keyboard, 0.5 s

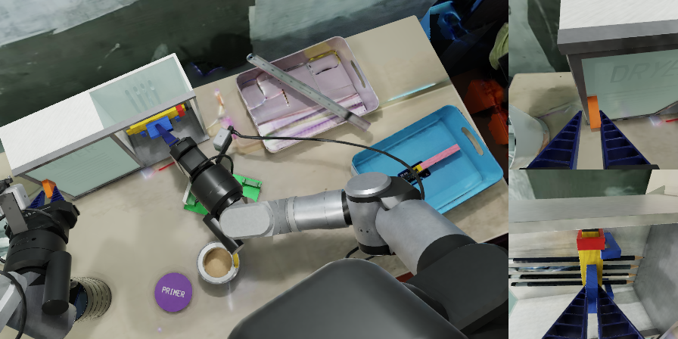R -208 878 319, -62 10 78, 4 99 -9, 12. L -409 821 163, -28 57 77, 94 0 34, 25. Camera 982, 0 97 25, 100 0 0

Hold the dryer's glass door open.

R> f2 w2 x12 L> x1
